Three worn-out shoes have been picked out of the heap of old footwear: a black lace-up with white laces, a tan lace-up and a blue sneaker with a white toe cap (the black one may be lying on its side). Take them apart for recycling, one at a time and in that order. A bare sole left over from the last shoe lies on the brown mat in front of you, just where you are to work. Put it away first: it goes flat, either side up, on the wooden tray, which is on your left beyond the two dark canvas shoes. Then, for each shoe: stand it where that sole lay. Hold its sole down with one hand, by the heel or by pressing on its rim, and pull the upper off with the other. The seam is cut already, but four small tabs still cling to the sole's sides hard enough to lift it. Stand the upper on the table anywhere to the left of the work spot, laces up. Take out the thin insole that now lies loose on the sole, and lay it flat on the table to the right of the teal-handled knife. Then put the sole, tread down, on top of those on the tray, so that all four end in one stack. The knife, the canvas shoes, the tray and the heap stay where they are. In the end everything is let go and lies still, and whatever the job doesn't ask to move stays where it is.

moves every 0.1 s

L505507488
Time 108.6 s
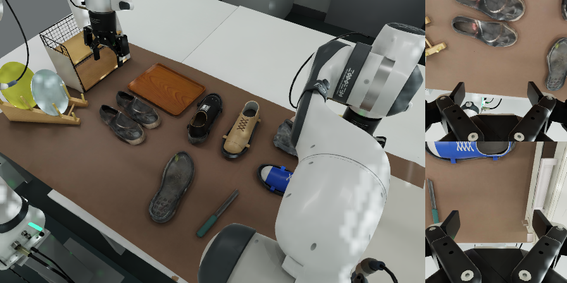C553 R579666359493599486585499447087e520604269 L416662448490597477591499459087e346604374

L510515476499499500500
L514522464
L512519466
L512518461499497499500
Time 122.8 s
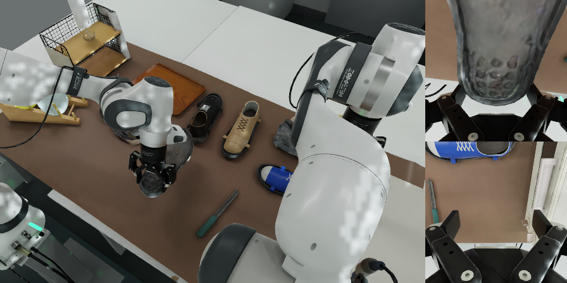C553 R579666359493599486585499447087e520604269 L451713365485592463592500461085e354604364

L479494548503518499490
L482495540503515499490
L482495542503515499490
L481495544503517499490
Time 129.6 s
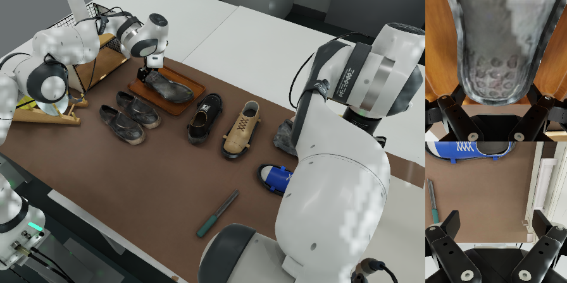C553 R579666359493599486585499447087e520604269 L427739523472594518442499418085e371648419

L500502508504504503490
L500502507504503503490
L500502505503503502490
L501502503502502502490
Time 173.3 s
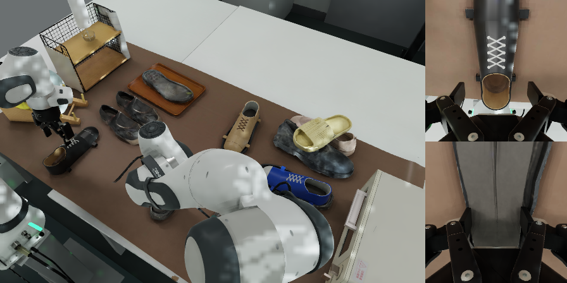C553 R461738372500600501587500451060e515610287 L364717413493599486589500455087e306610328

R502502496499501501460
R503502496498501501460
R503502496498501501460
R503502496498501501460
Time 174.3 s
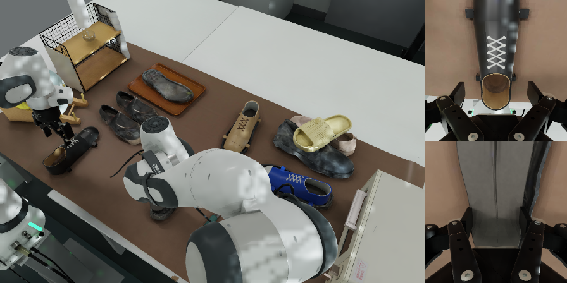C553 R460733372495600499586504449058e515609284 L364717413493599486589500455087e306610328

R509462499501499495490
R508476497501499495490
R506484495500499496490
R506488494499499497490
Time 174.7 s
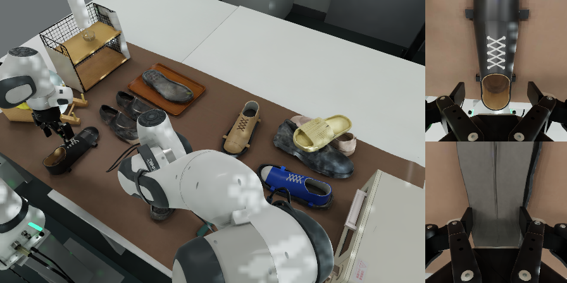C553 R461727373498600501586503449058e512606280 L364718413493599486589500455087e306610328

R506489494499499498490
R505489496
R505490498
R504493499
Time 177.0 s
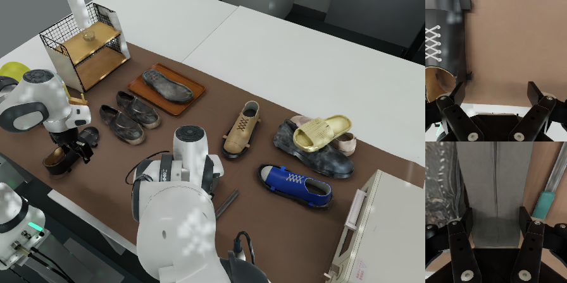C553 R482730360496600497588502452058e491602260 L383721397496600493589500454087e301613327

R548500474503500495490 L535502467506501496500
R547501474503500496490 L535503467506501496500
R546501474503499496490 L535503468506501497500
R545501473503499496490 L535504468506501497500
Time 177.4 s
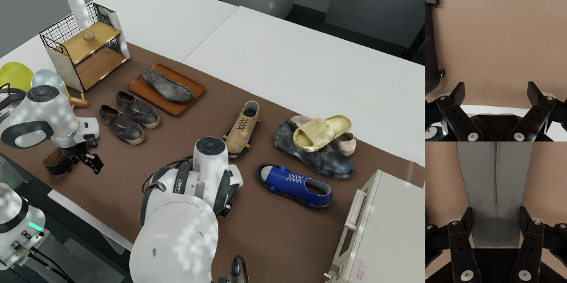C553 R497732352497600498588502453058e487602254 L396722386500600501589500454087e299613329

R545501473502499496490 L536505468505501497500
R544500472502499496490 L537506468504501498500
R542503473502499497490 L538507467503501498500
R540505474502499497490 L540507466503501499500
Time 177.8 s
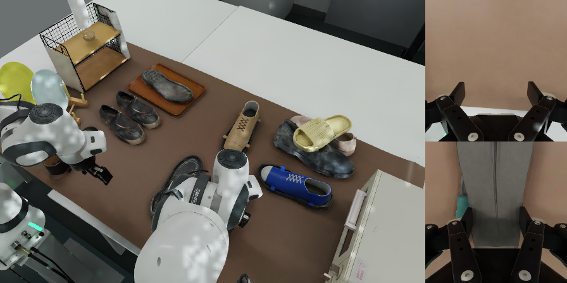C553 R509734345498600498589501454058e486602251 L404723378504600507589499454087e300612330

R538508475502499497490 L542506465503501499500
R528512481502499498490 L543505465502501499500
R519514487502499498490 L544505464502501499500
R511517492 L544506464502501499500
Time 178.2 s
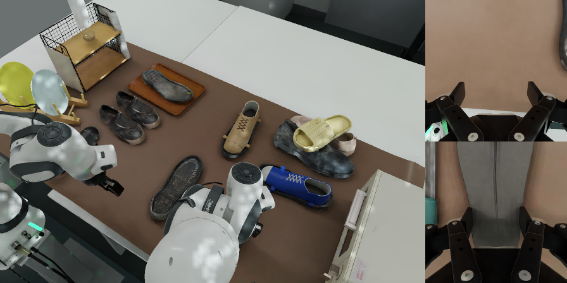C553 R519739339500600500589500455058e487602251 L416725368507599513589499454087e308608332

R506512496 L544506463502502499500
R502508498 L544506464502502500500
R501504500 L544506468503501500500
R501502501 L544506472504501500500
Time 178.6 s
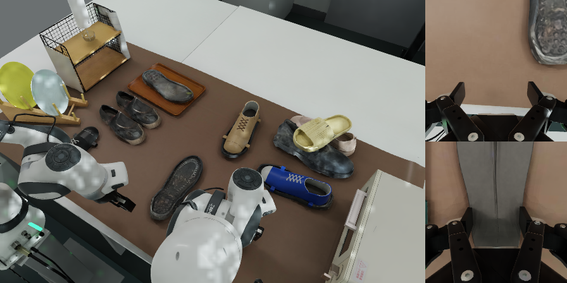C553 R519741338500600501589500454058e488602252 L427726356510598515588498453087e317606333

L544506474505501500500
L542507475504502500500
L534505481503502500500
L529508485e536497508
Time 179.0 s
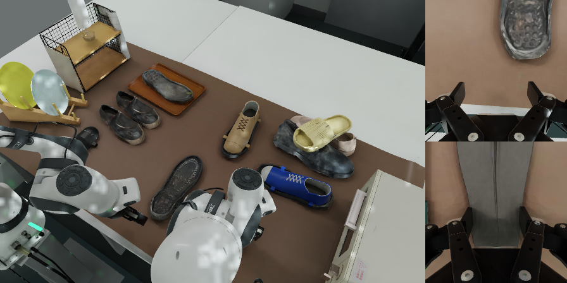C553 R519741338500600501589500455058e488602252 L437728347512597519588499453087e327604334

L525509490502501500500
L522509493
L520508494
L518507494502502501500
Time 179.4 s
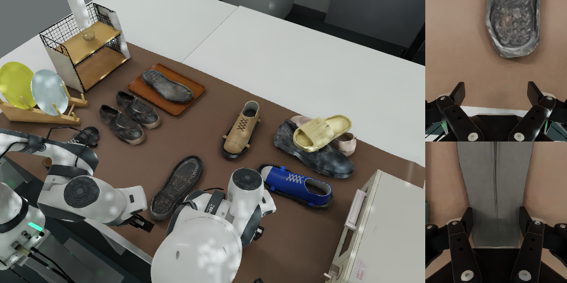C553 R519742338500600501589500455058e488602252 L441731344512597521588499453087e334604334

L517505496
L516505496
L515504496
L514504497500501500500
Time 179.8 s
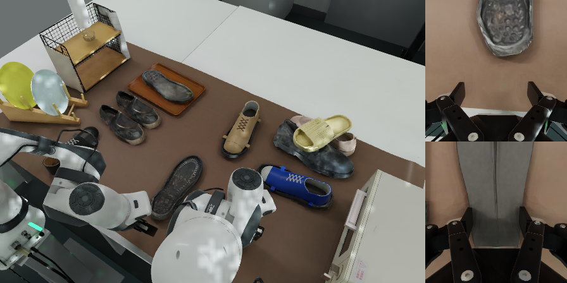C553 R520742338501600501589500455058e489602253 L443733342512597522588500453087e338604336

L513503497
L511501499
L510500501
L509499502
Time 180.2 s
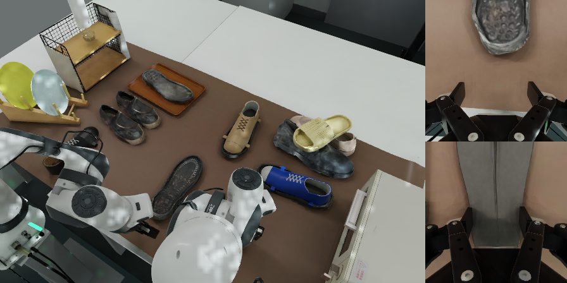C553 R520742338501600501590500455058e489602253 L444734341512597522588499453087e340604337

L508498503
L508498503
L508498503
L507498502
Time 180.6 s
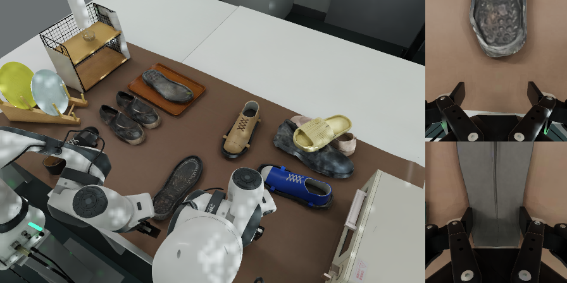C553 R520742339501600501589500455058e489602253 L446734342513597522588499452087e341603338

L504500501
hold
hold
hold
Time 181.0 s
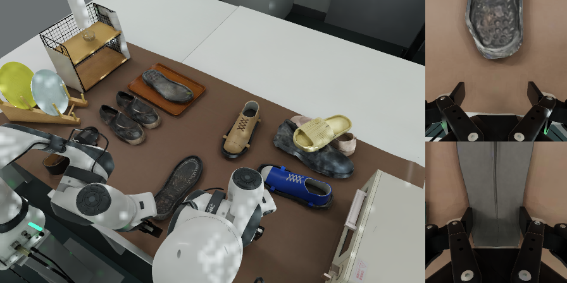C553 R520742339501600501589500455058e489602253 L447734342513597521588499452087e343603340

L498499500
L498499501
L498499501
L499498501
L499498501
L499498501
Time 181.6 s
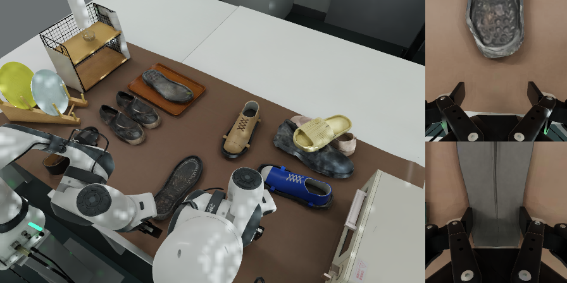C553 R520742339501600501589500455058e489602253 L447734342512597521588500452087e343603340

L499498501
R500499499500500500516 L506509509
R500499499500500500516 L512519517
R500499499500500500516 L517522524
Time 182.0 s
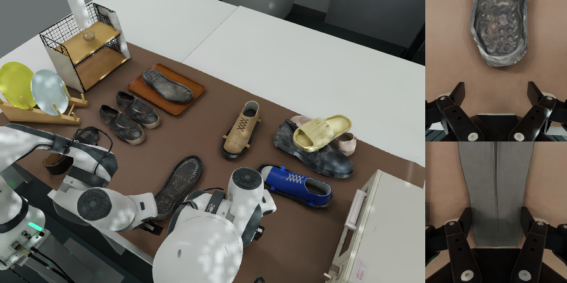C553 R520742339500600500589500455068e489602253 L447736347513595529588503452087e346604343

R500499499500500500512 L522523522495499500500
R500484499 L524516517490499500500e539508599
R500469499 L522511513488499501500
R500463500 L517509509488500502500
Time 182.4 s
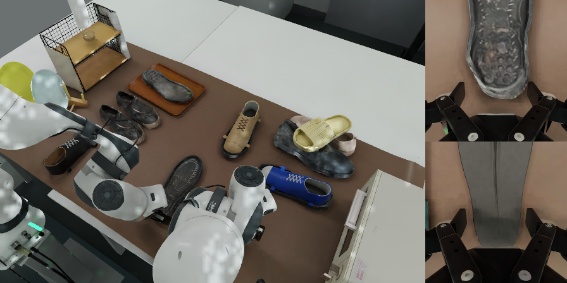C553 R520739338499600499589500454074e488602252 L453739355514595528588501453087e355604361

R501452501 L514507513492500502500
R500446499502498498500 L513505516496501501500
R499451498503498498500 L511503514
R499452497503497498500 L511503514498502501500
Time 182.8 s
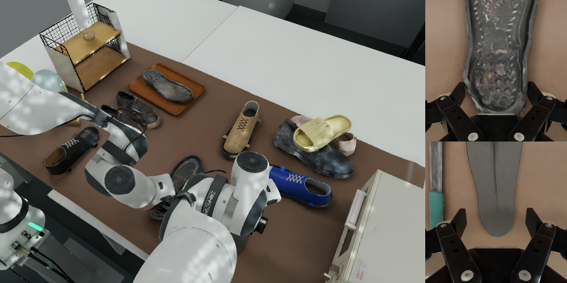C553 R520729339499600498588500453074e483603245 L457740361513596525589500454087e358606370

R498457497503497498500 L510504512497502501500
R498461497502497499500 L510505510497503502500
R498466497502497499500 L508506508497503502500
R498474497502497499500 L506507504497503502500
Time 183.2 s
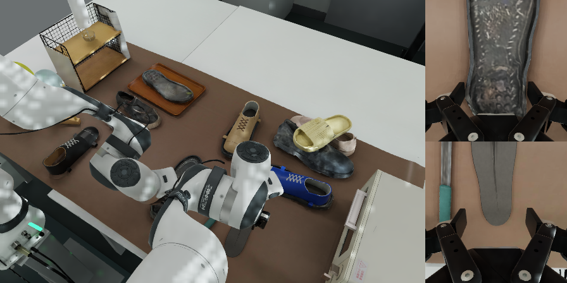C553 R520718339500600498588499452074e479605238 L460739366513596526589500455087e359607372

R498483497502497499500 L506508503496503502500
R498489497502496499500 L506508503497503502500
R498493496502496499500 L506508504497504502500
R498493496502496500500 L506508503497504502500
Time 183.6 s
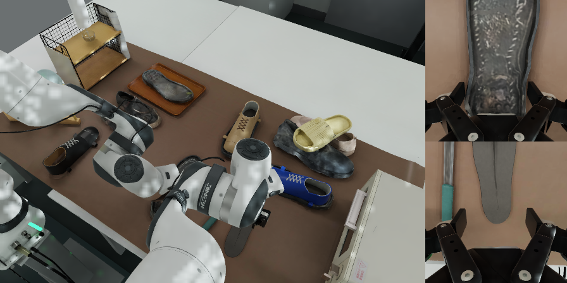C553 R520716339500600499588499452074e478606237 L461739369513596526589500455087e360608375

R499493496502497500500 L506508503496504502500
R499493496502497499500 L506508503496503502500
R498494497502497499500 L506508503497503502500
R498496497 L504508501497503502500
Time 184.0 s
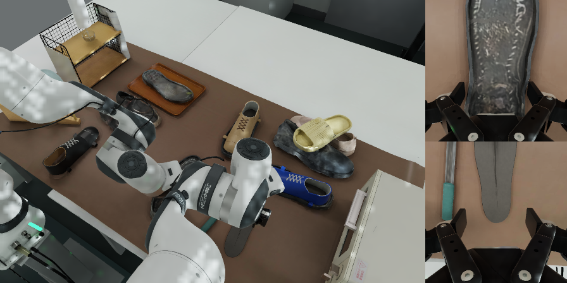C553 R520714339501600500589499455074e477606236 L463739372513596526589500455087e360609377

R499499497 L503508497497503502500
R500501497 L502508495497504502500
R500503498 L501508495497504502500
R499503500 L501508495497504502500
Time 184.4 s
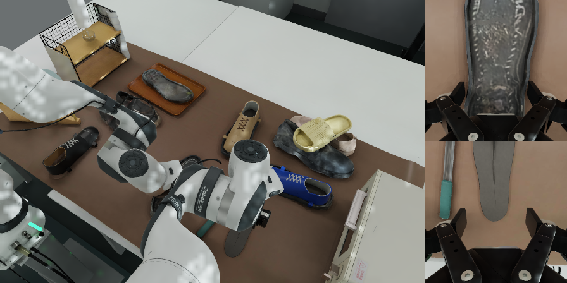C553 R520714338502600500590498456074e476607234 L463739372513596525589500455087e361609378

R498502502 L501507496497503502500
R498501503 L501507496497502501500
R498501503 L501505497
R498501503 L501503498
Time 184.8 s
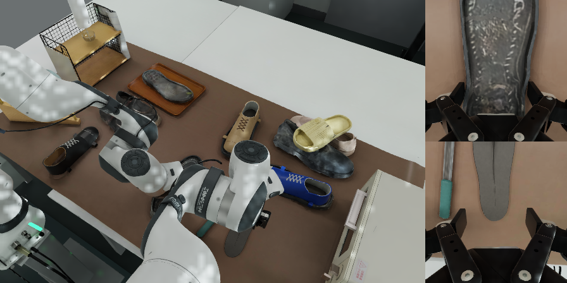C553 R520714338502600500590499455074e476607234 L463740371512597523588500453087e362610379

R499501503
R499501503
R500501503 L501498499
R500501502 L501498499
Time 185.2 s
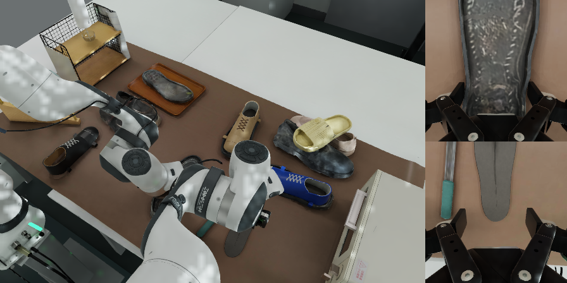C553 R520714338501600501589499455074e476607234 L463741371512597522588500453087e362610380

L501498499
L501498499
hold
hold
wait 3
